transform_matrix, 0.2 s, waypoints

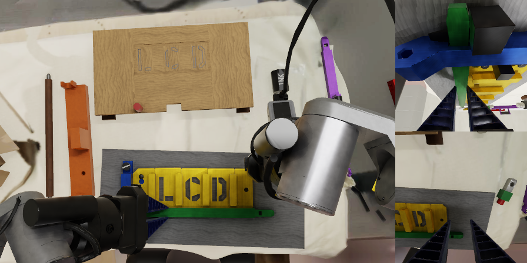R 297 -163 73, 0 -4 -100, 5 -100 4, 35. L 207 52 15, 0 -54 -84, 100 0 0, 19. Camera 304 1 749, 10 -3 -100, 0 -100 3
right matrix: 0.999 0.053 -0.004 0.297 0.053 -0.998 -0.040 -0.163 -0.007 0.039 -0.999 0.073; gripper: 0.035
left matrix: -0.003 1.000 0.003 0.207 0.843 0.004 -0.538 0.052 -0.538 0.001 -0.843 0.015; gripper: 0.019

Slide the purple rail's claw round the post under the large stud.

right matrix: 1.000 0.012 -0.013 0.332 0.012 -1.000 -0.019 -0.201 -0.013 0.018 -1.000 0.079; gripper: 0.036
left matrix: -0.011 1.000 0.005 0.207 0.841 0.012 -0.541 0.052 -0.541 -0.002 -0.841 0.014; gripper: 0.000
